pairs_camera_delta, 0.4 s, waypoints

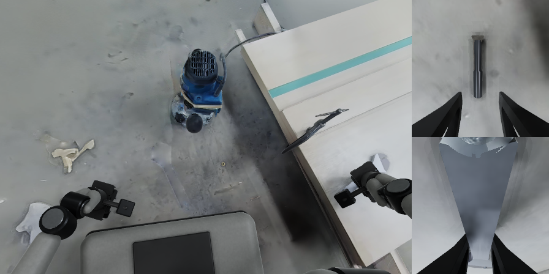R 488 134 877, 21 8 97, -54 -82 19, 22. L -301 211 879, 8 36 93, -27 90 -33, 38. Camera 978, 13 -30 -94

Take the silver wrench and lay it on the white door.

R: position x=+4 y=-2 z=-3 rotation rx=+0.0 ry=+0.9 rz=+0.0 grip=-22 | L: grip=-1
